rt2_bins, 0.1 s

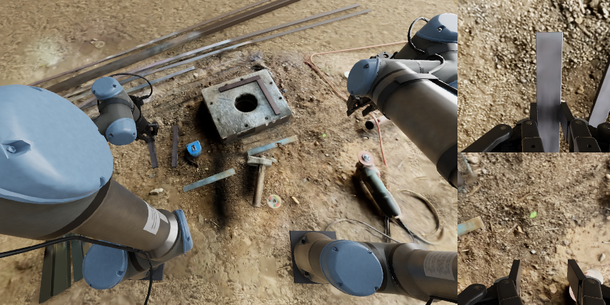R 473 -452 231, 0 0 -100, -2 -100 0, 49. L 436 347 75, -3 -2 -100, 32 -95 1, 25. Camera 77 -7 820, 37 1 -93, 2 -100 -1

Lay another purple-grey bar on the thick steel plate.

0 128 128 128 128 128 128 113 128 128 128 128 128 128 255
